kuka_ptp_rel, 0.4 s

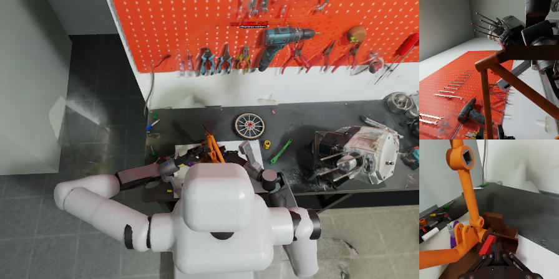R joints -21 17 -6 -117 13 23 31, 389 -45 73, 65 70 -30, 68 -71 -19, 0. L joints -65 60 114 -106 38 -11 58, 335 28 226, 29 -90 34, 8 -33 -94, 23. Camera -117 42 1152, 47 -3 -88, -5 -100 1

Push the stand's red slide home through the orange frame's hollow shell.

R: PTP_REL {A1 -0.02, A2 -0.05, A3 -0.11, A4 0.00, A5 -0.27, A6 -0.03, A7 -0.22}
L: GRIP(24.7)
